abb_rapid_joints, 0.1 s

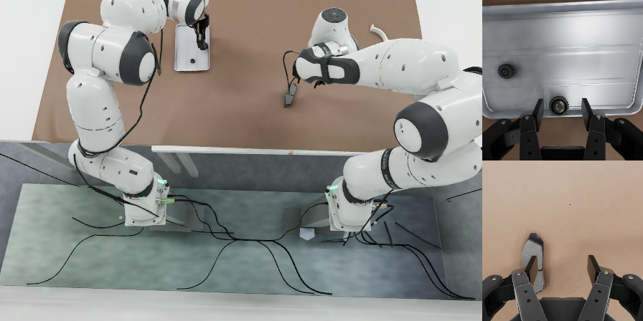R joints 5 -10 19 -147 5 136 41, 395 -225 65, -1 -2 -100, -32 -95 2, 64. L joints -24 24 1 -107 1 130 -112, 600 201 27, 0 2 -100, 100 3 0, 54. Camera -230 24 1069, 29 0 -96, 3 -100 1
T_ROB_R: MoveAbsJ [4.8,-10.2,19.1,-146.5,5.1,136.2,40.5], vmax, fine, tool0;
T_ROB_R: g_MoveTo 63.5;
T_ROB_L: MoveAbsJ [-23.6,23.6,0.8,-106.5,1.3,130.5,-112.2], vmax, fine, tool0;
T_ROB_L: g_MoveTo 53.6;

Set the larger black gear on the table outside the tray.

T_ROB_R: MoveAbsJ [4.5,-11.8,17.8,-148.8,6.3,137.8,37.6], vmax, fine, tool0;
T_ROB_R: g_MoveTo 64.0;
T_ROB_L: MoveAbsJ [-23.6,23.4,0.8,-108.2,0.3,132.7,-114.2], vmax, fine, tool0;
T_ROB_L: g_MoveTo 53.8;
